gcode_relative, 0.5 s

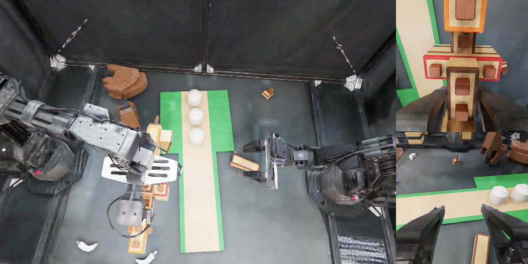R 9 -122 138, 1 95 -32, 100 0 2, 54. L -87 109 244, 6 2 -100, -4 100 2, 31. Camera -260 -17 867, 44 2 -90, 8 -100 1

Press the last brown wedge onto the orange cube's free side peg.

T1 G91 G1 X19.4 Y-10.2 Z-17.0 A-20.2 B1.7 C-5.0 S60.7
T2 G91 G1 X2.6 Y12.3 Z-23.4 A0.0 B0.0 C0.0 S0.0
